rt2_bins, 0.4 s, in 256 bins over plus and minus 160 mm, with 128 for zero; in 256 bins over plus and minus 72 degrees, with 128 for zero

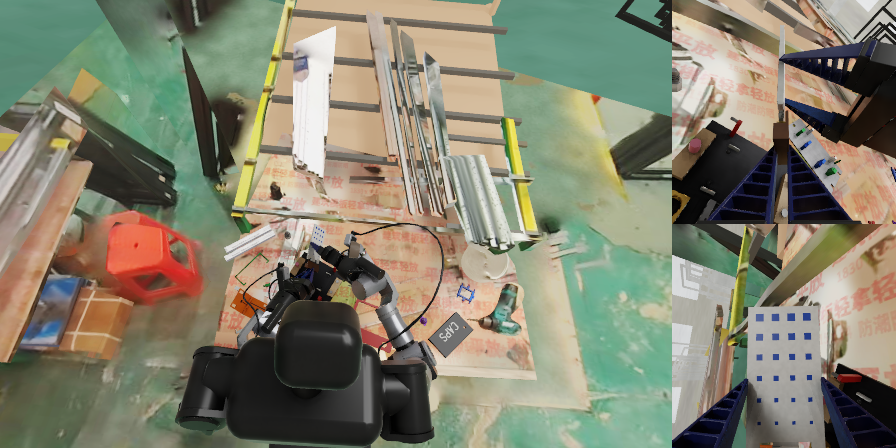R 471 25 177, 64 65 -41, 1 -54 -84, 71. L 383 45 165, 85 -39 -35, -16 -83 53, 12. Camera 10 -49 1379, 42 1 -91, 5 -100 1

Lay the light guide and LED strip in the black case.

0 128 128 128 128 128 128 109 127 129 127 129 128 128 255
